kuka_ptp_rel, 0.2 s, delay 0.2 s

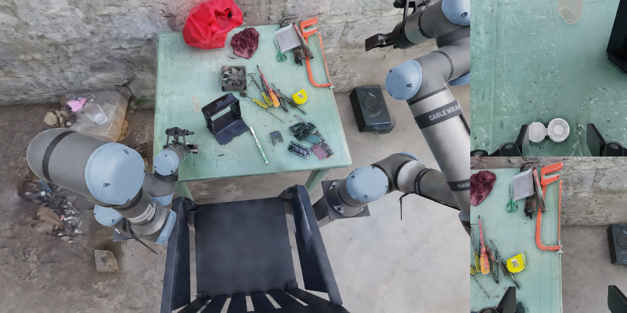R joints -72 -54 -111 -76 83 16, 381 -483 425, 50 3 -87, 1 -100 -3, 88. L joints -114 -96 -163 24 100 -12, 285 210 38, 58 -7 -81, -15 -99 -3, 60. Camera -224 21 1094, 38 -2 -92, -9 -100 -2

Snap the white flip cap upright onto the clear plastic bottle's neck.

L: PTP_REL {A1 -0.11, A2 -0.07, A3 0.06, A4 -0.01, A5 0.06, A6 -0.08}
L: GRIP(59.8)
